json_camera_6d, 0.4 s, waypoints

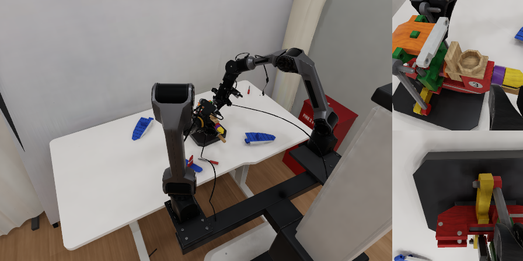R 98 -105 1170, -34 80 49, 48 59 -64, 9. L 64 -30 1009, 45 -5 89, 73 59 -34, 19. Camera 840, 0 -73 -68
{"right": {"position": [0.098, -0.105, 1.170], "rotation": [0.805, -0.015, 0.593, 0.484, 0.594, -0.642], "gripper": 0.009}, "left": {"position": [0.064, -0.030, 1.009], "rotation": [0.505, -0.807, -0.304, 0.733, 0.588, -0.342], "gripper": 0.019}}

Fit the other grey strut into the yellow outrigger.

{"right": {"position": [0.098, -0.105, 1.170], "rotation": [0.805, -0.018, 0.593, 0.485, 0.595, -0.641], "gripper": 0.024}, "left": {"position": [0.064, -0.030, 1.009], "rotation": [0.506, -0.807, -0.305, 0.733, 0.588, -0.342], "gripper": 0.019}}
